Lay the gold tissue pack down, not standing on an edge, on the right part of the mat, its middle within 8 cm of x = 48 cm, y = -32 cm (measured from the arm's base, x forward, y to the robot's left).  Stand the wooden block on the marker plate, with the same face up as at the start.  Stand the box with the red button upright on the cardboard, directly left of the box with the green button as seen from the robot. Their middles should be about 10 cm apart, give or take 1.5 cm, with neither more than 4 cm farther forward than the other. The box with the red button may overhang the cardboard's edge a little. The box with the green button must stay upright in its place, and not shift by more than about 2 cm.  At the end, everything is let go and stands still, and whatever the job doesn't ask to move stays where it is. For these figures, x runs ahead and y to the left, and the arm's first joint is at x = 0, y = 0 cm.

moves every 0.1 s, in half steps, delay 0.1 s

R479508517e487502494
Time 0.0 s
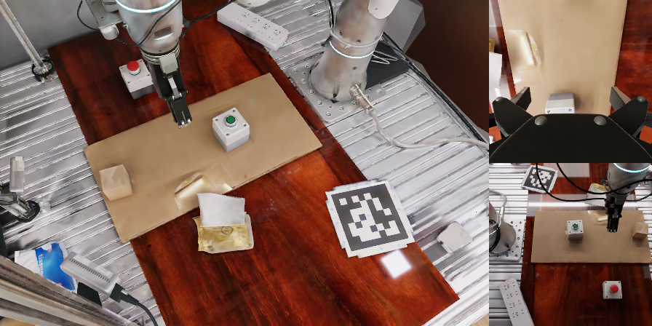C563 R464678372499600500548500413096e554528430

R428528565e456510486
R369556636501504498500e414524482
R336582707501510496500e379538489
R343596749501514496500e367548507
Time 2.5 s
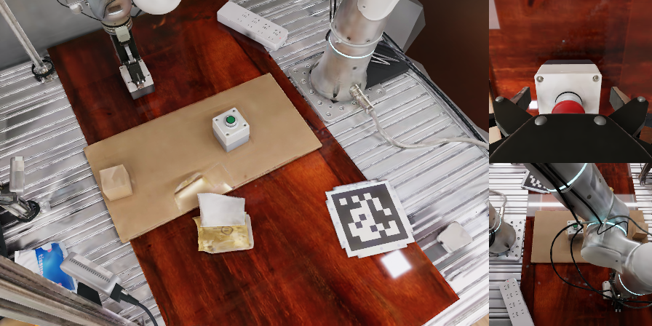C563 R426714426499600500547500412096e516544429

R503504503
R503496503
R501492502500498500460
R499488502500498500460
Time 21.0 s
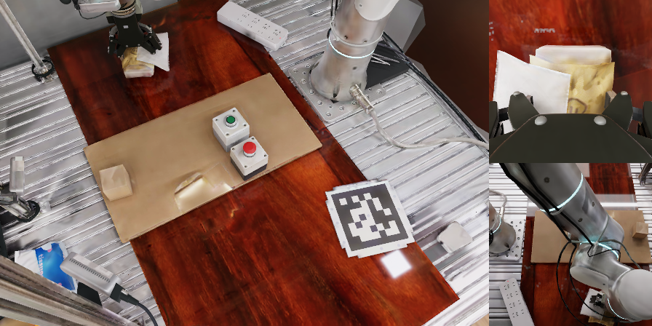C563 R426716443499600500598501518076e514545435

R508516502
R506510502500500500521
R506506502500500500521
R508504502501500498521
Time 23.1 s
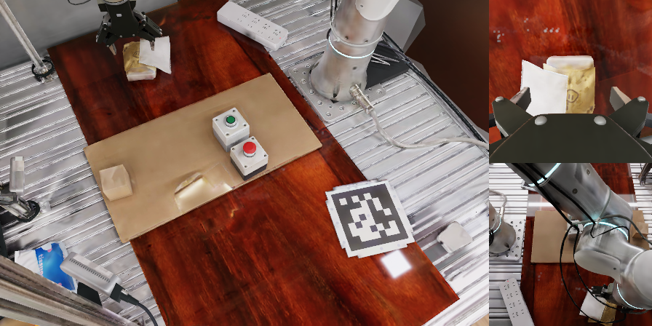C563 R427701437500600500598500518096e524539435

hold
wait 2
R492500477e496502493
R474504414500494500500e480512469
R455508326500486500500e464524436
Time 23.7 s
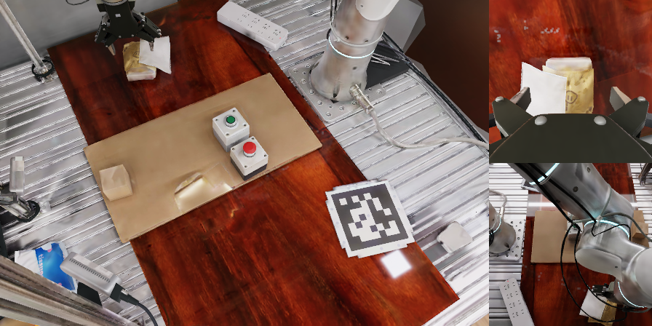C563 R425700432500600501598500517096e523540431

R452514241498482499500e457536403
R469518186498476501500e460544377
R486514289499482502500e478530415
R512516287500482500500e487532411
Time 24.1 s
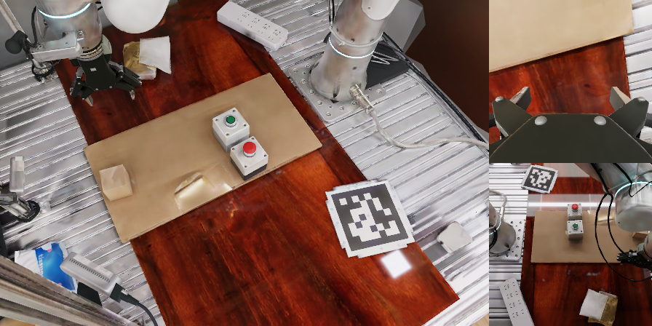C563 R419702384500600499596500528096e517546414

R528518273500486500500e493538398
R543518250499480502500e501540392
R544514321500484500500e507528423
R522508421500492500500e502516463
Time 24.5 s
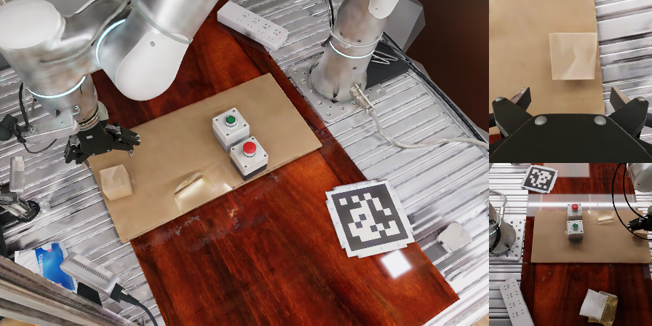C563 R425705349500600500594500534096e517550401

R501504482
R495502503
R495502503
hold
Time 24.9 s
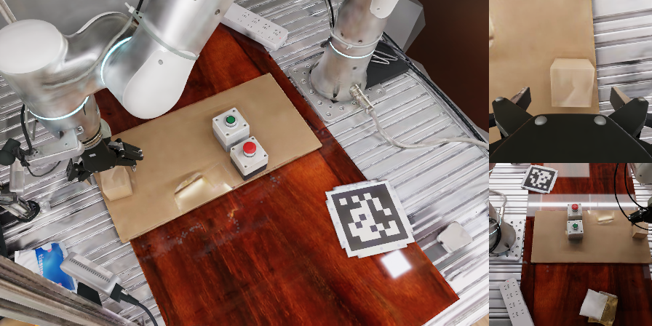C563 R427705343500600500593500536096e517552397

hold
R498514501
R498524501500502500500
R501534504501504498500
R503534505
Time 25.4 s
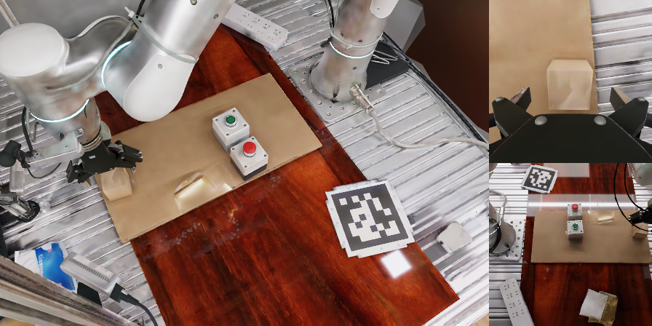C563 R426708343500600500594500535096e516553396

R501534504
R499534504
R501536504
R503526505
